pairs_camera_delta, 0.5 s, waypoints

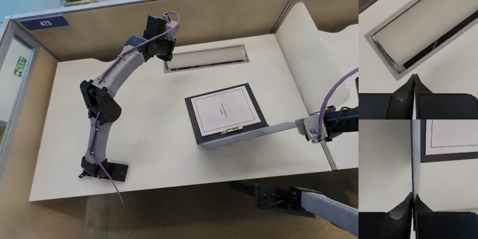R 411 18 489, -38 18 91, -24 -97 10, 2. L -41 -318 737, 41 -37 83, 86 45 -23, 0. Camera 715, -7 -33 -94

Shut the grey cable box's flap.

R: position x=+6 y=+3 z=-3 rotation rx=-0.3 ry=+0.4 rz=+1.7 grip=-2 | L: position x=+0 y=-1 z=-1 rotation rx=+0.1 ry=+0.1 rz=+0.0
